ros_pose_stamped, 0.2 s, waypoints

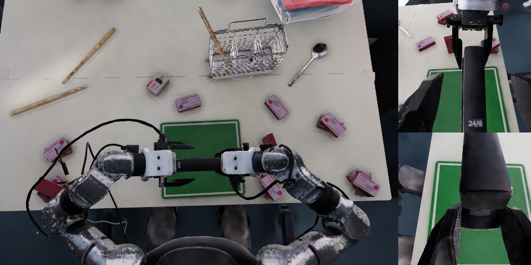R 223 -50 143, 5 76 -65, 99 2 10, 33. L 214 20 217, 5 -90 -43, -100 -2 -7, 64. Camera 149 7 863, 21 -1 -98, -1 -100 1
right_pose: {position: {x: 0.2233, y: -0.0496, z: 0.1429}, orientation: {x: -0.619, y: -0.664, z: -0.325, w: 0.265}}
right_gripper: {position: 0.0335}
left_pose: {position: {x: 0.2144, y: 0.0202, z: 0.2169}, orientation: {x: 0.590, y: -0.604, z: 0.403, w: 0.353}}
left_gripper: {position: 0.0645}

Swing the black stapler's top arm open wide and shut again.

right_pose: {position: {x: 0.2237, y: -0.0503, z: 0.1267}, orientation: {x: -0.623, y: -0.666, z: -0.309, w: 0.270}}
right_gripper: {position: 0.0169}
left_pose: {position: {x: 0.2184, y: 0.0126, z: 0.1951}, orientation: {x: 0.597, y: -0.605, z: 0.400, w: 0.345}}
left_gripper: {position: 0.0658}
